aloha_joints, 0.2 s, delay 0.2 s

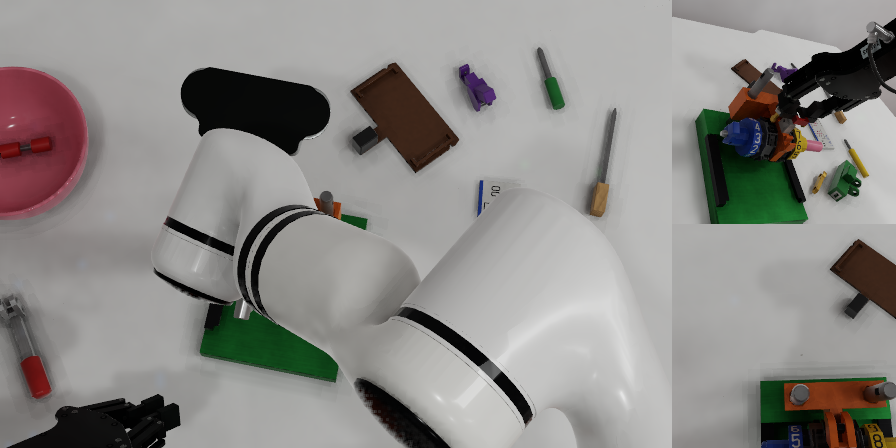R joints 130 113 -32 53 -23 41 77, 372 32 140, 26 -8 -96, -28 -96 0, 54. L joints -56 -67 49 -104 95 67 -22, 233 134 172, 36 -77 -53, -48 -64 60, 15. Camera 102 9 1035, 30 -3 -95, -9 -100 0
[-0.980, -1.178, 0.850, -1.817, 1.665, 1.170, -0.382, 0.25, 2.271, 1.964, -0.555, 0.922, -0.398, 0.719, 1.348, 0.86]

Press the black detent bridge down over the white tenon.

[-0.980, -1.178, 0.850, -1.817, 1.665, 1.170, -0.382, 0.23, 2.265, 1.967, -0.559, 0.925, -0.399, 0.708, 1.351, 0.20]
